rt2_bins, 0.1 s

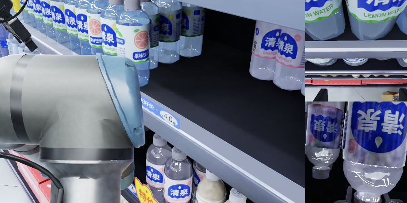R 684 30 180, 99 13 -6, -14 98 -15, 32. L 368 368 298, 46 1 -89, 0 -100 0, 88. Camera 99 -544 595, 54 69 -47, 79 -61 0

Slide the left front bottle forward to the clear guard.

0 122 126 128 128 128 128 255 128 128 128 128 128 128 0
